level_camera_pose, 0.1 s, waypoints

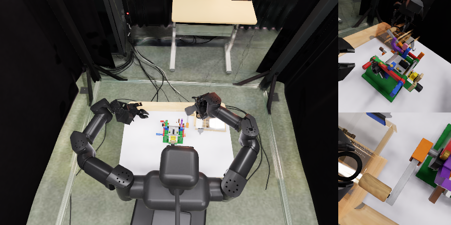R 231 1219 611, 0 100 -1, -45 1 89, 44. L -141 1127 565, 81 59 2, -47 67 -57, 15. Camera 1337, 1 89 46, 100 -1 0
R558805403500600499455501589044 L465782391581559502453567443015

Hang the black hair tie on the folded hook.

R558796400500600500455500589042 L465782391581559502452567443015
